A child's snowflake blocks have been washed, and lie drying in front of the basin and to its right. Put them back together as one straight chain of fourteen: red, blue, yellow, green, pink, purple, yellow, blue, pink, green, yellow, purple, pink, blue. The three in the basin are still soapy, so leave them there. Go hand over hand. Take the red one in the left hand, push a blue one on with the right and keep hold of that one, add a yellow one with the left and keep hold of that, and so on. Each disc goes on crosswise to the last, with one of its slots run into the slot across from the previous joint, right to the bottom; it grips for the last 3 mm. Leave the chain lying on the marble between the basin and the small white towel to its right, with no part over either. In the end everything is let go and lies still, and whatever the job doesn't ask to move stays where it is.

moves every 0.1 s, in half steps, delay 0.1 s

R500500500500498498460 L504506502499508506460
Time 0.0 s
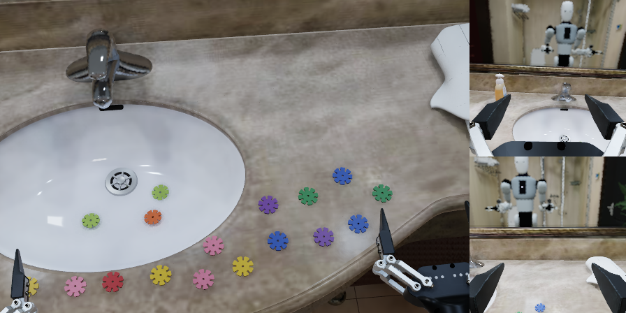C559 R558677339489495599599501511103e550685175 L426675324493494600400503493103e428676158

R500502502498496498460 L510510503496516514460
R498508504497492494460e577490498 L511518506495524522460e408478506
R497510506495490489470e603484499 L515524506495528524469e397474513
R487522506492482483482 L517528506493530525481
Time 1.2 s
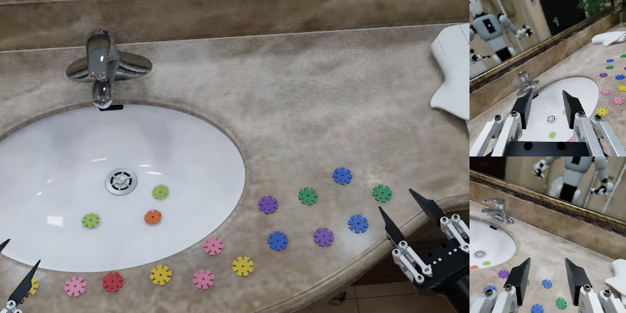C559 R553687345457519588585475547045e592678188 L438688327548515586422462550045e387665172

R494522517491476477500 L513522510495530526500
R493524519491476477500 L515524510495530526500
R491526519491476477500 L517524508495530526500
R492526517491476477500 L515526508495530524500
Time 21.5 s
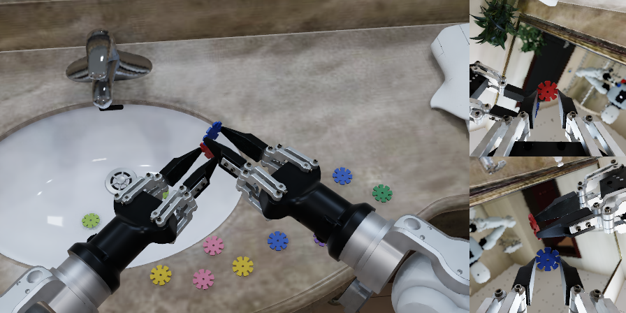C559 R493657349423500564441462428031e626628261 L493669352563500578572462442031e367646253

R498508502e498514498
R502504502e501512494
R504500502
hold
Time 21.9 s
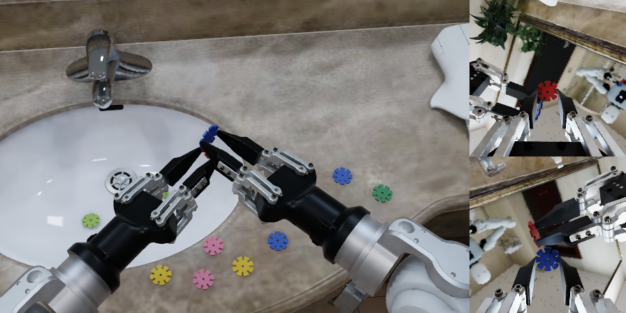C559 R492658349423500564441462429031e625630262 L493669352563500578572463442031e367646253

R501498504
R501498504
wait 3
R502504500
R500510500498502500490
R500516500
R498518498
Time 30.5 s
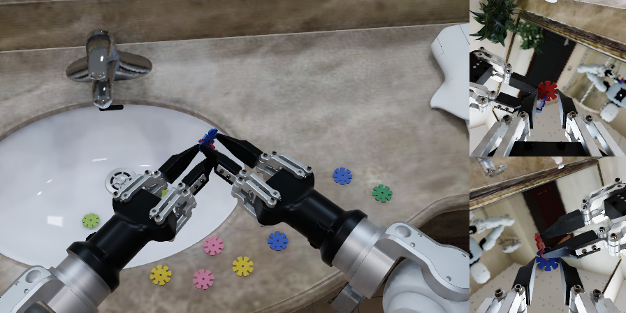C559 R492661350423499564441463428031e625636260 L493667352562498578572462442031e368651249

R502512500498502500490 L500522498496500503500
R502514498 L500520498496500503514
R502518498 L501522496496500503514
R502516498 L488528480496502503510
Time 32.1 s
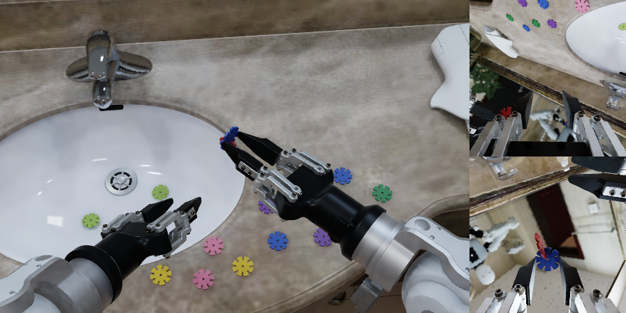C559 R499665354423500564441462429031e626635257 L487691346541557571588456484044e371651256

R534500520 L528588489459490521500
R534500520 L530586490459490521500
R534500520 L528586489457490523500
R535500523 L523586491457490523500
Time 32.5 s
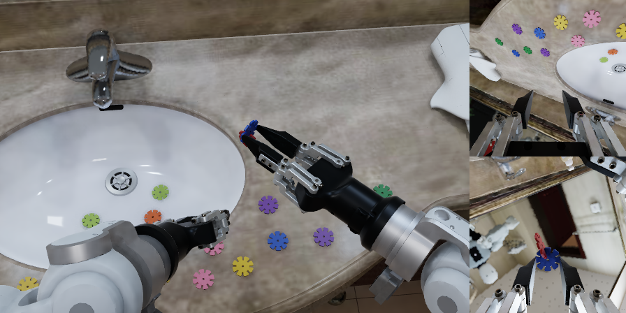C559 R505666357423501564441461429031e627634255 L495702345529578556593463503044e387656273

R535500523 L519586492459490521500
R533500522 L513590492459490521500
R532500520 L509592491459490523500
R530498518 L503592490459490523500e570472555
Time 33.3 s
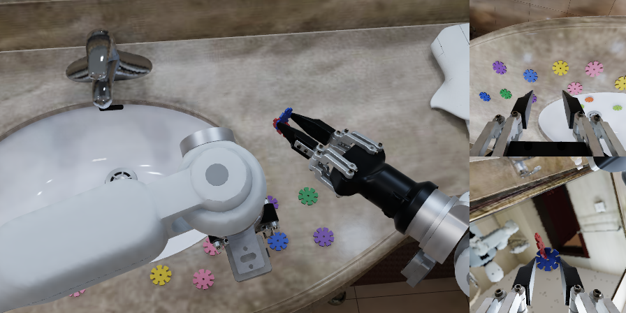C559 R515668363423501564441461429031e628632254 L505722344509598518595486528044e415652294

R515494510 L481570488472496517500e539466527
R509494507e501506494 L472550496484496514500
R505492507 L475546491489500511500
R504494502 L476548485489500509500e509478511
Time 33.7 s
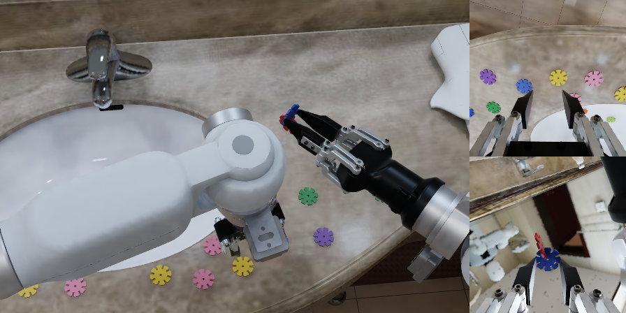C559 R517668364424501564440462430031e628632254 L506728344504600508594493533044e421648298

R504496502 L476550483489502509500e508468515
R504496502 L471542492491502511500
R504494502 L473540488491500509500
R502494502 L475542487489500509500e509482507
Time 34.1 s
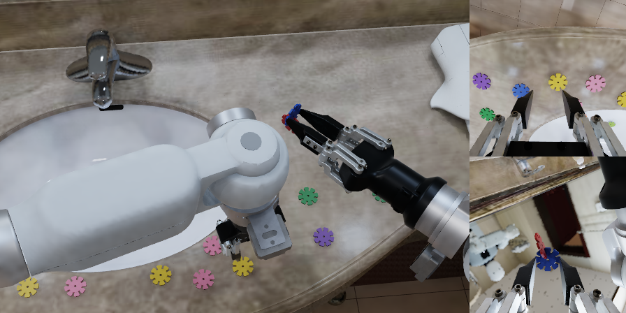C559 R518669364423501564440462429031e628633253 L506731344503600505594496534044e423643300

R504494502 L474544485489502509500e511476509
R504494502 L471534492493502509500
R502494502 L471530488493502507500
R500494502 L475526487495502505500
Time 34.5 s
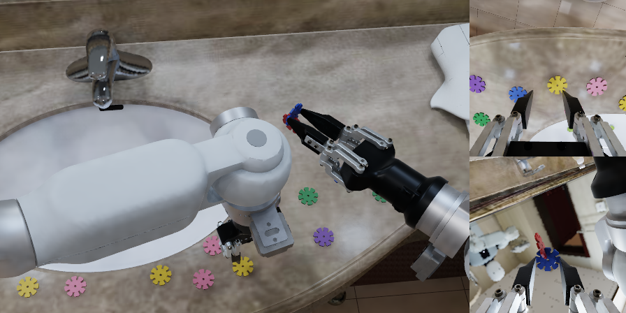C559 R518669365423501564440462429031e628633253 L506734344501600502594498534044e425640301

R500494502 L476526485495502505500
R500494502 L476526485493502507500
R500496500 L476526485493502507500e500498500
L483518490
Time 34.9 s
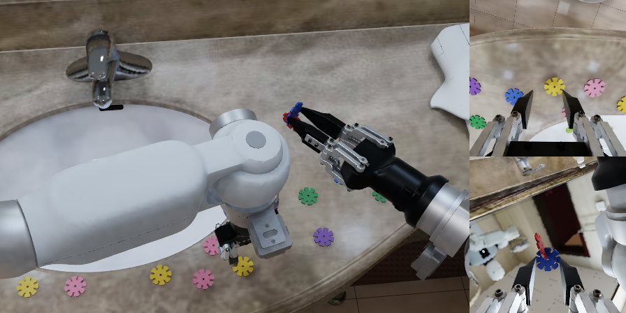C559 R518668365423500564440462429031e628633253 L504736343499600500594501534044e425640301

L490508497
L494504497
L496504498
L496504498
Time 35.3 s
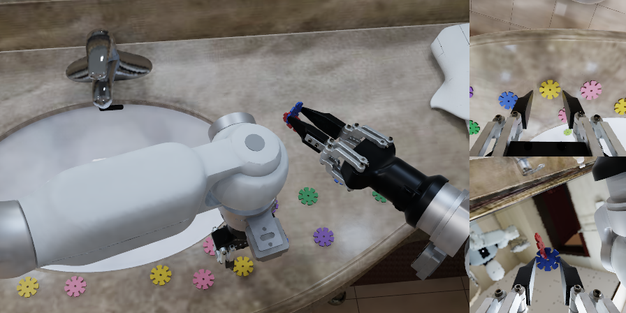C559 R518668365423500564440462429031e628633253 L504737343499600500594501534044e425640301

hold
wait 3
L500506502
L500512502
L500510500
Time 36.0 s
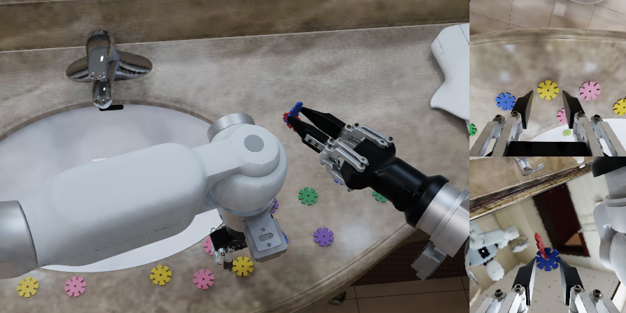C559 R518668365423500564440462429031e628633253 L503738343498600499594502534044e425640301

L502506498e503480506
L502506500e505476509
L499502506502500500496
L500500502
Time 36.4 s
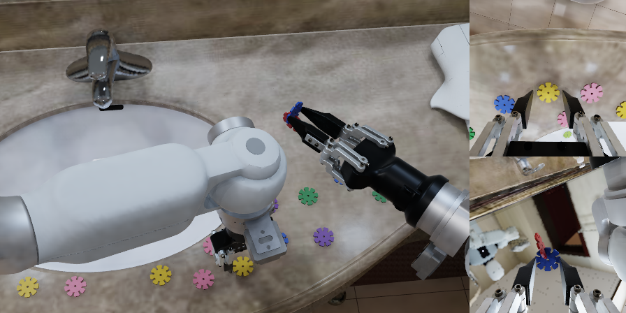C559 R518668365423500564440462429031e628633253 L503739342499600499594502533044e426638302

hold
hold
hold
hold
L500500500500500500477
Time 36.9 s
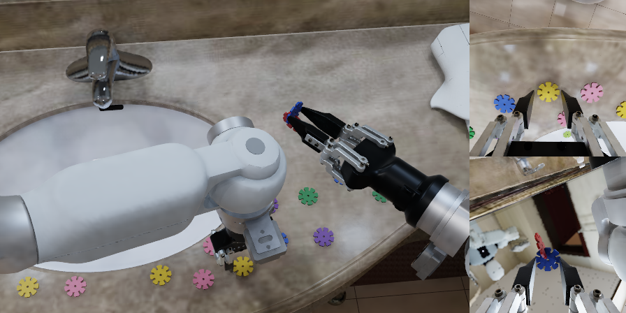C559 R518668365423500564440462429031e628633253 L503739343499600499594501534041e426638302

L500500500500500500477
L500502500500500500483
L500502498500500500488
L500500498500500500488
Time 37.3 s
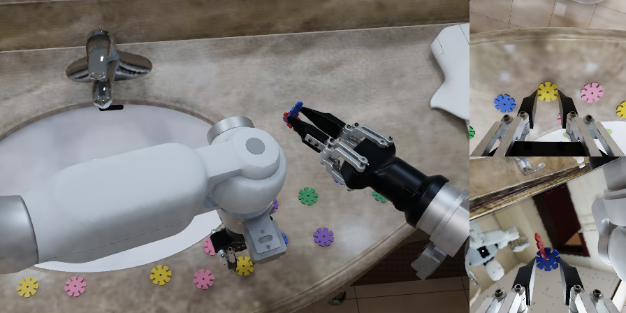C559 R518668365423500564441462429031e628633253 L503739342499600499594501534031e424637302

L500500500500500500488
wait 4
L500492500
L500484500502502500490
L498458502517506494490
L498436504530510490490
L497424496530512488490e425450488
L497424490530514488490e429452485
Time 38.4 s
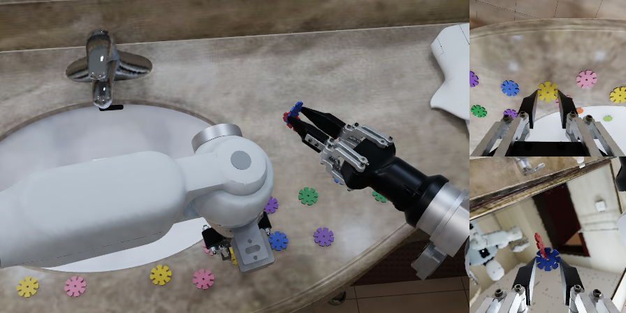C559 R518668365423500564441462429031e628633253 L502729344505599516595491529031e415632300

L487426494532514488490
L485428488532514488490
L483428488530514488490
L481430488530514488490
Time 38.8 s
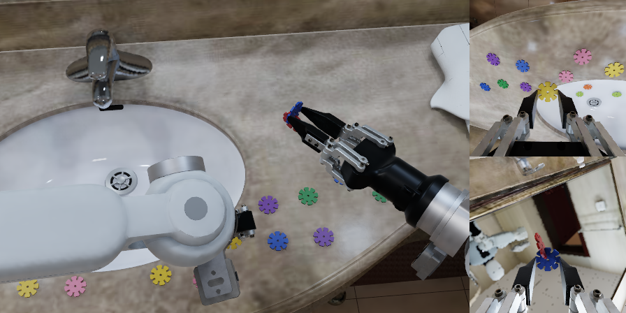C559 R518668365423500564441462429031e628633253 L498716345513593535596479519031e402625296

L477430491532512488490
L477432489530514488490
L477432489530514488490e425498442
L473434492532512488490e428502436
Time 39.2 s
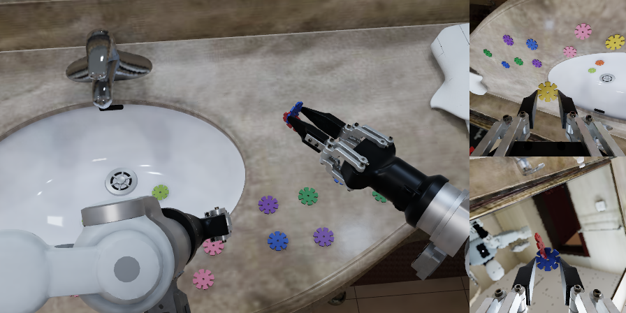C559 R518668365423500564441462429031e628633253 L492700345526579556594467502031e385621284

R492500497 L477434489530512486490
R485500492 L475436489530512488490
R475502487 L475432493530510488490
R468504482 L473434490530510488490
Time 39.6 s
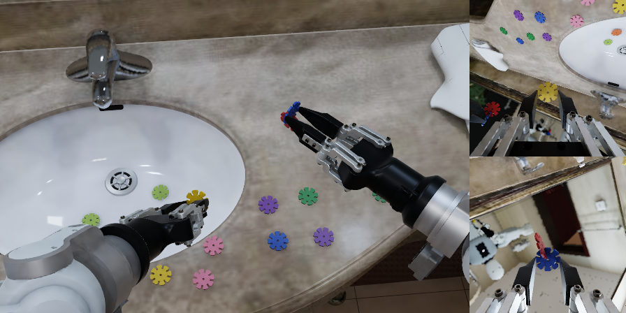C559 R516667364424500565440462429031e628633253 L487686345538561570590460486031e371621270

R463506477 L473432492530512488490
R459506473 L473436492530512488490
R455506472 L472432498530510488490e461512414
R453506470 L472436496530510488490e466512417
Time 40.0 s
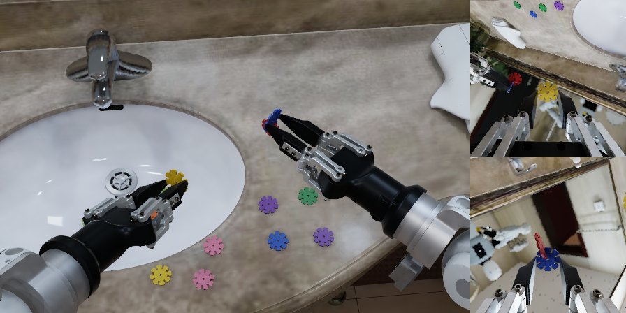C559 R509667360424500565440463429031e627635255 L481672345549540578585457469031e362620254

R451506470 L480432501530510488490
R451508470 L487432504530510488490
R453506472 L512444516532510488490
R457506472e492526503 L533462526530508488490
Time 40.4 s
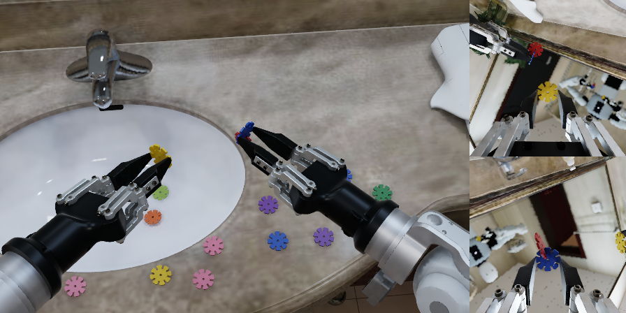C559 R501667355424500565440462429031e626637256 L480657346558516580578459452031e359622245

R472506480e494522497 L528484518515506494490
R480506485 L524500515510504497490
R483506490 L534500517513504496490e517536537
R479504487 L536506515511504495490e520542535
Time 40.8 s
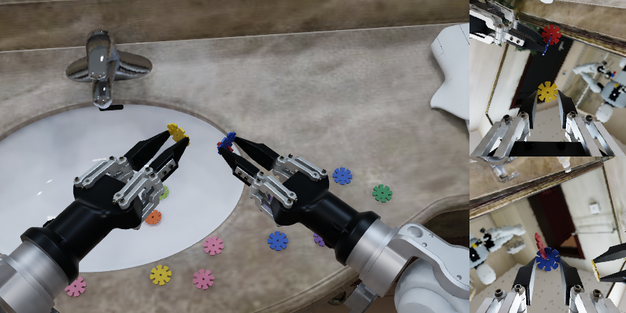C559 R496667352424500565440462429031e625640257 L487655349562505578574462444031e361626251

R485506490 L522502515509502495490
R487506490 L515508512
R489508493 L511510507
R491508493 L509510505
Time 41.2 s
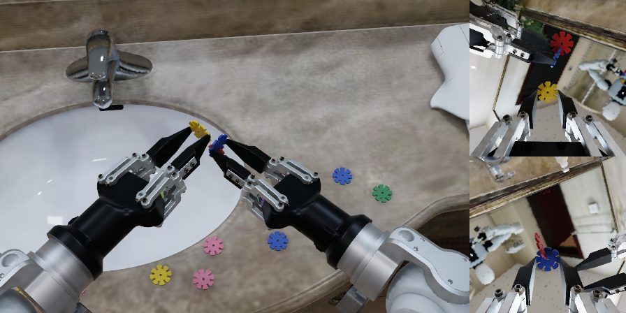C559 R494667351424499565440462429031e624641257 L491657351563500578572462442031e364631256

R491508493 L507512505e506526501
R493508493 L507512505e506530499
R491508493 L507512505
R493508493 L507508505
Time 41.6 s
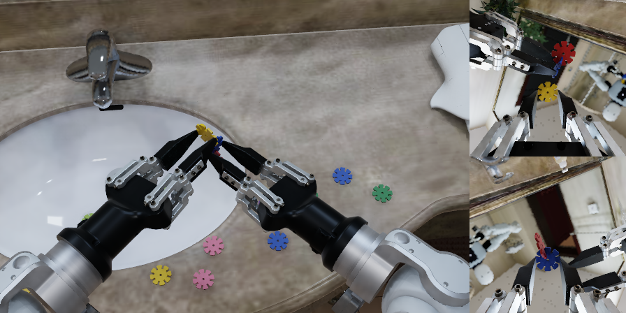C559 R493667351424499564440462429031e624642257 L493659352563500578572462442031e365634257

R495508493 L501504504
R497508496
R496508498
R496508498
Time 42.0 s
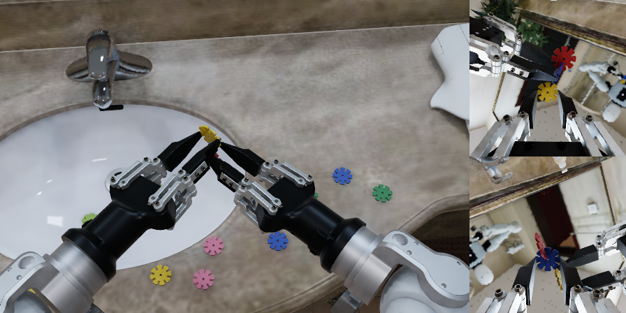C559 R492667350423500564441462429031e624642258 L493660352563501578572462442031e366635258

R498506498
R500504500
hold
hold
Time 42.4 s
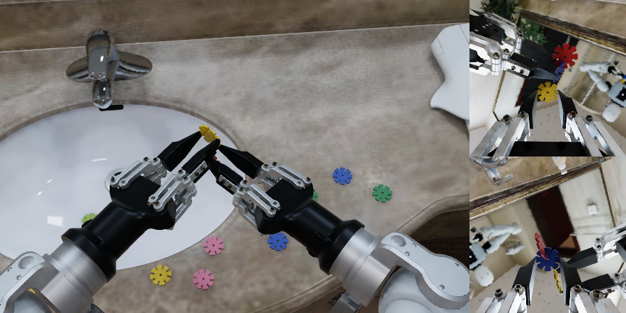C559 R492667350423500564441462429031e624642258 L493660352563500578572462442031e366635258

hold
L500502502
L500508502502500502490
L502514502
L500520500
R500498500 L500520498e502524488
R500494500 L500518498e500524486
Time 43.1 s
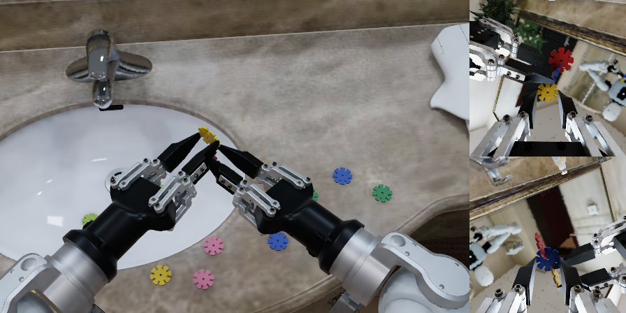C559 R492668350423500564441462429031e624642258 L493663352563500578573464442031e366637258

R500492500 L498514498498500500490
R500486500502500502490 L498514498496500501490
R500478500503500504490 L498518498
R500476500505500505490 L498518498496502503490
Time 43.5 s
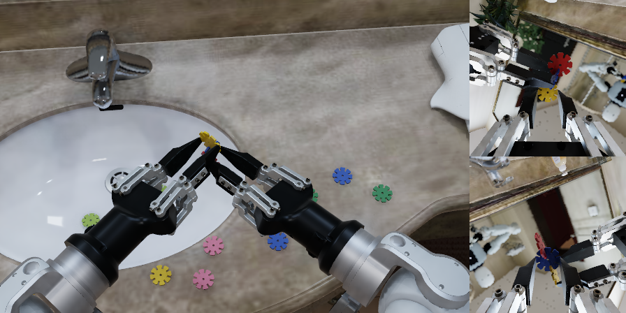C559 R492668350423501564440462429031e624642258 L493664352563500578572463442031e366640256

R500480500 L498518498e497510490
R500482500 L498516500e499512490
R500484500 L496518498
R500482500 L496518498
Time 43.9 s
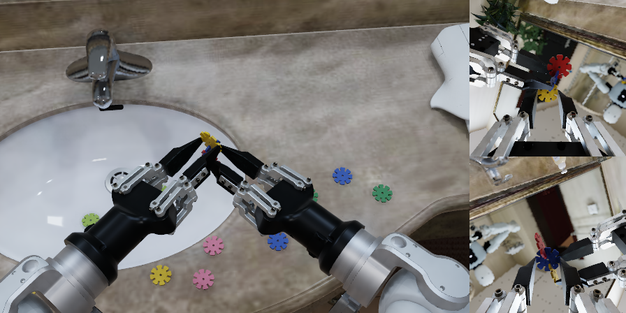C559 R492667350423500564441462429031e624642258 L493664352564500577572463441031e366641255

R500484502 L496518499
R498486502 L496520499
R498488502 L496520499
R498490502 L496522499
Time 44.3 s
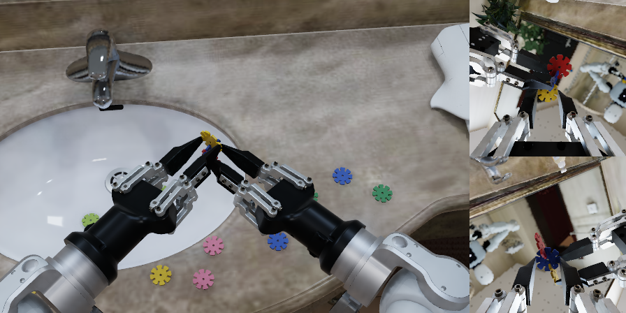C559 R492666350423499564441462429031e624642257 L494663352564500577572463441031e366641255

R498492500 L496522499
R498492500 L496524499
R498494500 L496524499496498503490
R500494500 L496524499496498503490
R500496500 L496526498494498503490
L496528498494500503490
L496528498494500503490
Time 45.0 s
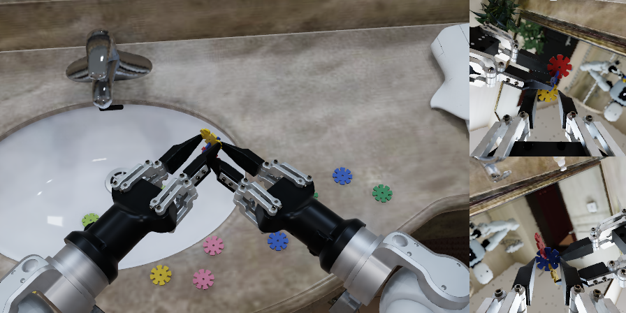C559 R492666350424498564441462429031e624642257 L494662352563499577572464441031e366641255

L496528498494500503490
L496528498494500503490
L496528498494498503490
R500510500496500498504 L496518499496498501490
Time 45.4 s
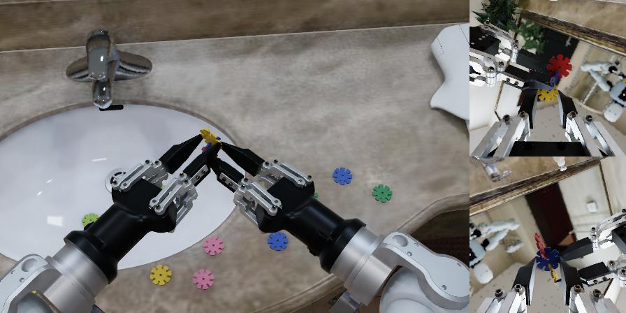C559 R492666350423498564441462429031e624642258 L494662352563499577572463441031e366641255

R500522500495500495500 L498508502498500500490
R500522500497500496514 L500510500
R500522498497500496513 L500512500
R505524495496500498510 L500512500
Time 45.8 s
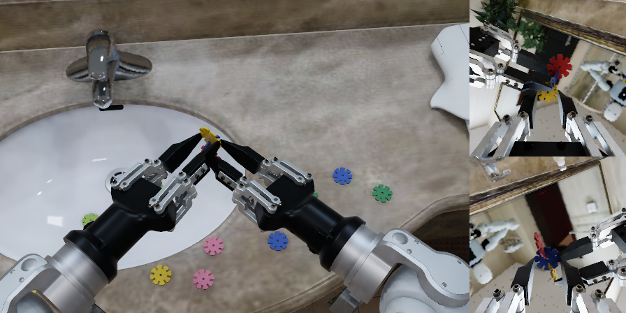C559 R492665350423498564441463429037e624641257 L493662353563499577572463441031e366641255

R509526491 L500512500e501514490
R527530477491502495500 L500512500e501516490
R543538463487504492500 L498514498
R549552466475512489500 L498512500
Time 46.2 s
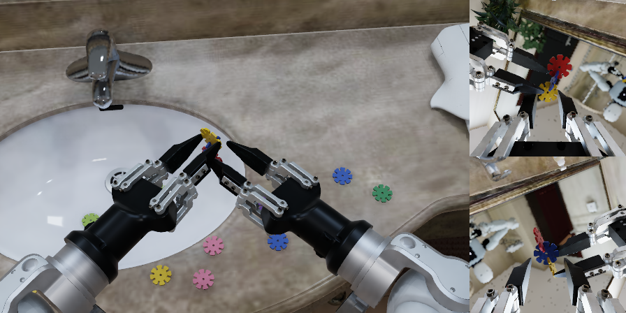C559 R496664347424500565440462430043e626638254 L494663352563500577572463441031e366642254

R549572476463518487500 L498510500
R540584485460518485500 L500506500
R537590495458518484500 L500504500
R534584504460518485500 L502506498
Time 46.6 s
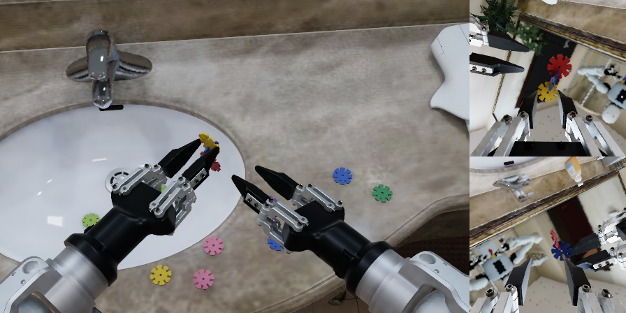C559 R503675346433521571429451449043e628633250 L493666353563501578572463442031e367643254

R535580513464518483500 L504508497e505522491
R532576518464518485500 L504508497e505524491
R532572520462518485500e488526519 L502508498
R535568527464518485500e485530524 L502506500500498498490
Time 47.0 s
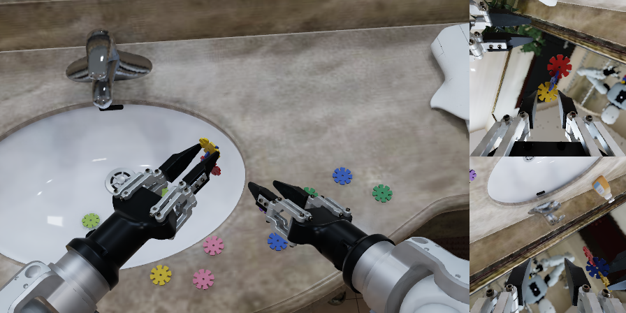C559 R509686351446544571419448471043e627635254 L493668352563501578572463442031e367646253

R535568529463518487500 L502504500
R536568531462518485500 L502504498
R536562535464518485500 L502504498
R536558535464518485500
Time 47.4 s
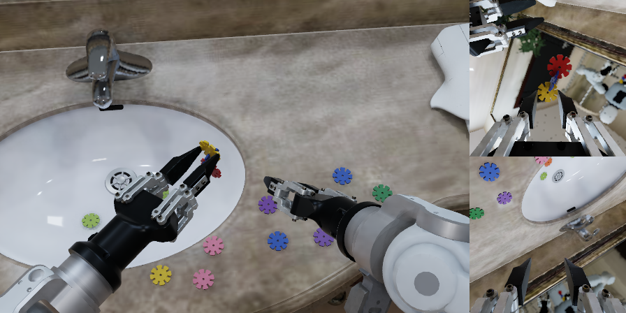C559 R515695358459565564413450495043e623640261 L493670352562501578573462443031e367647253

R538560535464518485500 Le501514490
R536558537464518485500 L500496500e502516488
R536562533464518485500 L502496498
R532562530464518485500 L502496500
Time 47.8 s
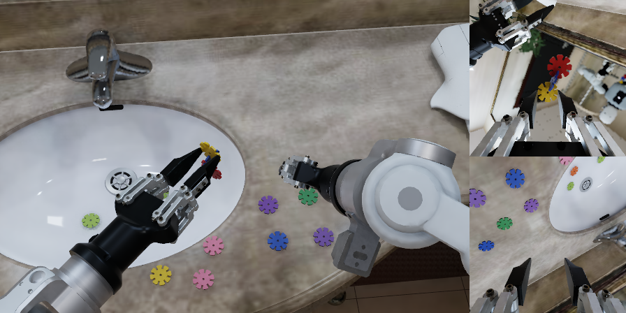C559 R521704367473582551411459519043e615644273 L493670352562500578573462443031e368648252

R533566528464518485500
R529570526464516485500e440524559
R530576518462516485500e436518558
R525578513461518487500
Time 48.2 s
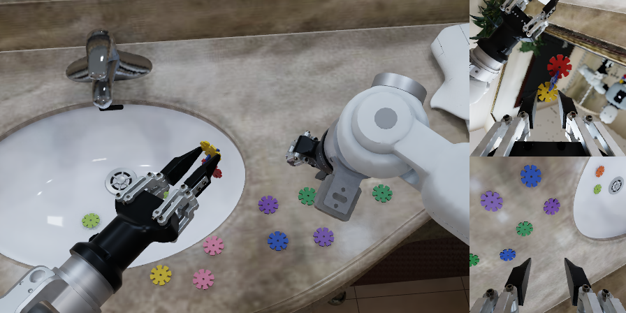C559 R525713373484592535412471537043e605647283 L493669352562500578573462443031e368649252

R527578512462518485500
R520556501475508489500
R515552496479506489500e463486534 Le501510490
R517558490473510488500e459480537 Le501512490
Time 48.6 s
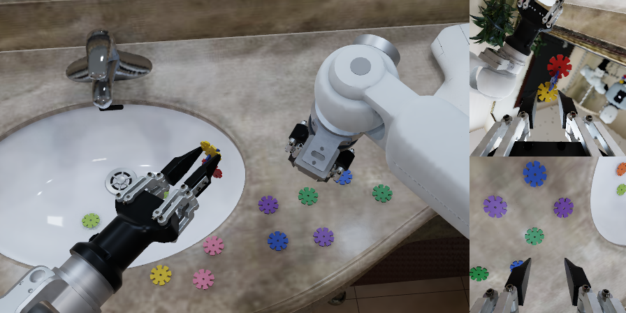C559 R527723376492598517415484551043e593648294 L493669352562500578572462442031e368649251

R521558495475510487500
R521540495485504490500
R518538486487502492500
R516540484489502494500e488482515
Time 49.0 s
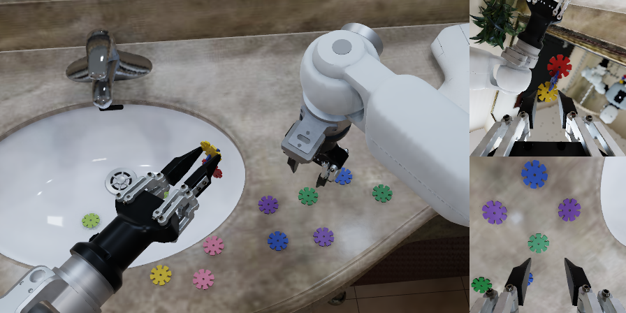C559 R528729378497600507418493557043e586645299 L493669352562500578572462442031e368650251

R514540484489500494500e490476515
R524534489491500491500
R519532490493500493500
R516536486491500495500
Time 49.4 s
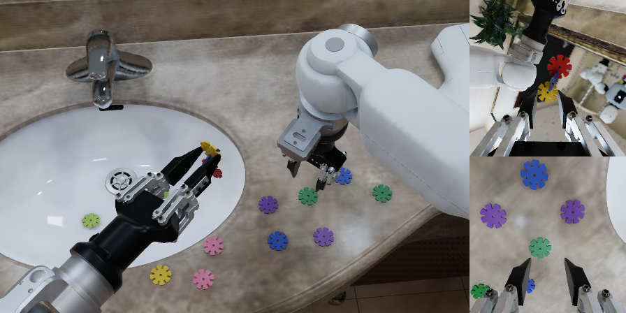C559 R528732378498600504419496559043e584642302 L493669352562500578572462442031e368650251

R516536484491500495500e489488511
R516532482493498495500e493482509
R522522489495498493500
R520518488495498495500 Le501508492
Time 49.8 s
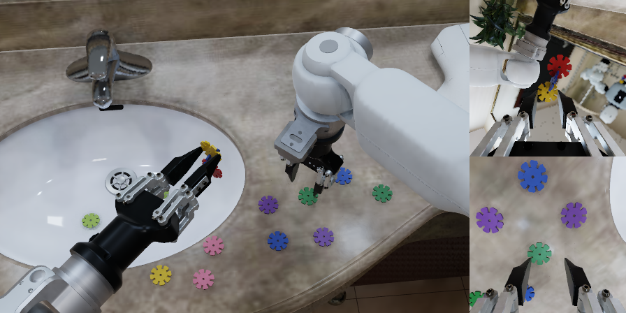C559 R528735377498600502420498559043e582641303 L493669352562500578572462442031e368651250

R518518486495498495500 Le501508492
R516518484495498495500
R516518484495498495500
R512516487
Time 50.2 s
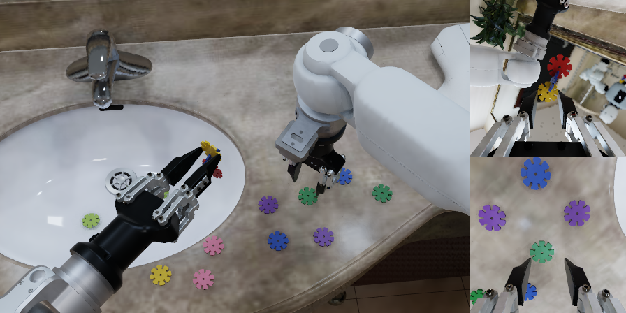C559 R529735377499600501419499559043e582640303 L493669352562500578572462442031e368651250

R507510491
R503506494
hold
hold
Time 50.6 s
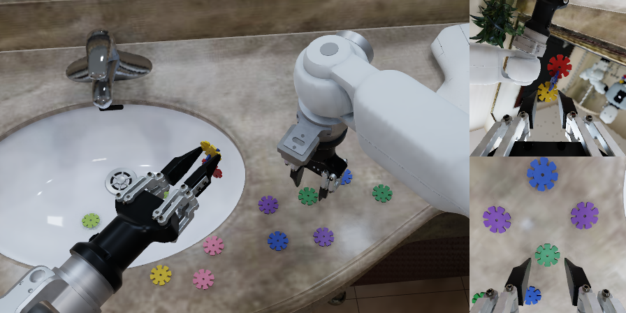C559 R529737376500600500419501559043e582641303 L493669352562500578572462442031e368651250

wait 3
R500506500
R500512500
R500512500
R500508500
